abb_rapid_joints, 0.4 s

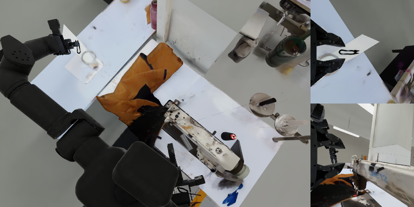R joints 65 -23 -5 -140 -82 30 34, 184 -49 216, 61 79 8, 14 -1 -99, 49. L joints 0 105 -53 -77 144 12 11, 259 797 95, 29 41 -86, 82 -58 0, 41. Camera 169 36 1076, 15 12 -98, 65 -76 0
T_ROB_R: MoveAbsJ [65.1,-22.5,-4.9,-139.8,-82.4,29.6,33.8], vmax, fine, tool0;
T_ROB_R: g_MoveTo 48.7;
T_ROB_L: MoveAbsJ [-0.1,105.4,-52.7,-77.1,144.1,11.8,10.6], vmax, fine, tool0;
T_ROB_L: g_MoveTo 41.1;

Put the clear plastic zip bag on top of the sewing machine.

T_ROB_R: g_MoveTo 49.8;
T_ROB_L: MoveAbsJ [-0.1,105.5,-52.9,-77.3,144.2,11.8,10.7], vmax, fine, tool0;
T_ROB_L: g_MoveTo 41.6;
